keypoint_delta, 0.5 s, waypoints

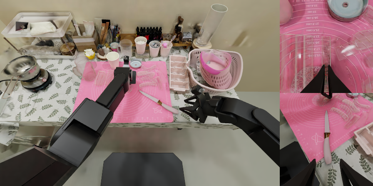R 192 487 221, -60 69 41, 58 1 82, 44. L -69 578 422, 2 89 46, 100 0 -4, 5. Base. Camera 594, 0 87 50, 100 0 0

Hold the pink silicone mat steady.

R500500500497500496502501504 L503492500498498501507498501
